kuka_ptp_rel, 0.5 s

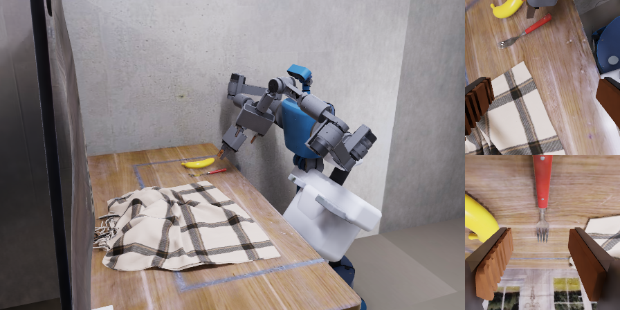R joints 18 88 -100 -117 -94 97, 407 -94 88, 63 -1 -78, 1 100 -1, 37. L joints -50 62 -90 -129 76 44, 362 101 234, 22 -50 -84, -87 28 -40, 68. Camera 994 1676 771, -32 -88 -34, -94 34 0

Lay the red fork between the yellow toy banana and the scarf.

R: PTP_REL {A1 6.72, A2 -0.05, A3 0.78, A4 6.57, A5 1.03, A6 -0.43}
R: GRIP(37.0)
L: GRIP(68.0)
